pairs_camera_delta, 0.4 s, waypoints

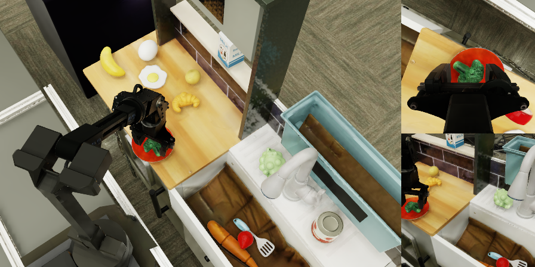R -101 21 889, -6 52 85, -90 -40 18, 47. Camera 993, 0 -46 -89

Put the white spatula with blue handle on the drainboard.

position x=+9 y=-2 z=-10 rotation rx=+1.4 ry=+13.3 rz=+11.4 grip=-17
